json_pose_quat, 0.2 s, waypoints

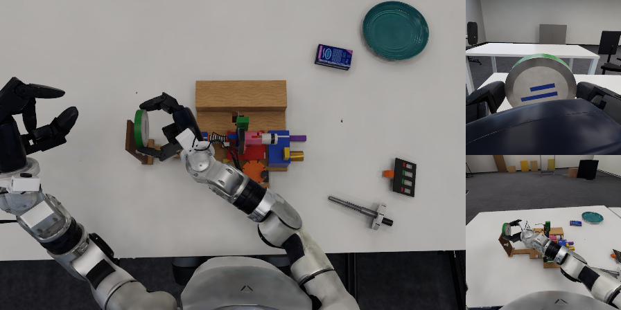R 347 208 184, -3 100 4, 100 3 3, 75, tips -23 36 119, -26 126 120, -53 46 56. L 318 262 390, 59 -79 -16, 47 18 87, 23, tips 7 68 123, 13 106 121, 51 52 62. Camera 147 23 832, 22 1 -98, 3 -100 0
{"right": {"position": [0.347, 0.208, 0.184], "rotation": [0.511, -0.475, -0.504, -0.508], "gripper": 0.075, "thumb": [-0.023, 0.036, 0.119], "index": [-0.026, 0.126, 0.120], "middle": [-0.053, 0.046, 0.056]}, "left": {"position": [0.318, 0.262, 0.390], "rotation": [0.648, 0.638, 0.412, 0.046], "gripper": 0.023, "thumb": [0.007, 0.068, 0.123], "index": [0.013, 0.106, 0.121], "middle": [0.051, 0.052, 0.062]}}

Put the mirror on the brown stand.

{"right": {"position": [0.346, 0.212, 0.174], "rotation": [0.512, -0.484, -0.502, -0.502], "gripper": 0.060, "index": [-0.026, 0.127, 0.120]}, "left": {"rotation": [0.648, 0.636, 0.416, 0.041], "gripper": 0.029, "thumb": [0.007, 0.069, 0.123], "index": [0.012, 0.105, 0.121]}}
